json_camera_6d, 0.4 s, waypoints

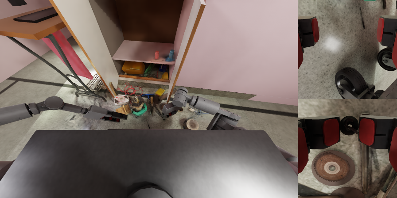R 206 183 906, -1 51 86, -93 31 -20, 12. L -255 189 784, 68 35 64, 73 -32 -61, 106. Base. Camera 931, 0 -54 -84
{"right": {"position": [0.206, 0.183, 0.906], "rotation": [0.366, 0.800, -0.476, -0.931, 0.309, -0.197], "gripper": 0.012}, "left": {"position": [-0.255, 0.189, 0.784], "rotation": [0.005, -0.882, 0.471, 0.730, -0.318, -0.605], "gripper": 0.106}, "base": [0.000, 0.000, 0.000]}

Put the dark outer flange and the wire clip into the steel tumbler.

{"right": {"position": [0.337, 0.150, 0.912], "rotation": [0.183, 0.848, -0.497, -0.983, 0.158, -0.091], "gripper": 0.003}, "left": {"position": [-0.255, 0.189, 0.784], "rotation": [0.005, -0.882, 0.471, 0.730, -0.318, -0.605], "gripper": 0.106}, "base": [0.000, 0.000, 0.000]}
